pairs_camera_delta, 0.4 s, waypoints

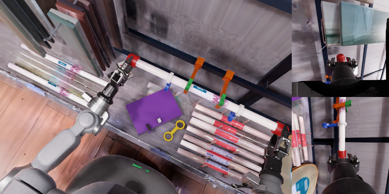R 477 120 875, 44 -74 50, 10 -51 -85, 61. L -53 -143 956, 58 -81 -2, -11 -5 -99, 62. Camera 1291, 0 -29 -96

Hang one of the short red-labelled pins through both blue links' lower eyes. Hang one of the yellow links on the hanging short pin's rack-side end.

R: position x=-2 y=+0 z=+0 rotation rx=+0.0 ry=+0.0 rz=+0.1 grip=+5 | L: position x=-1 y=+1 z=+1 grip=+4
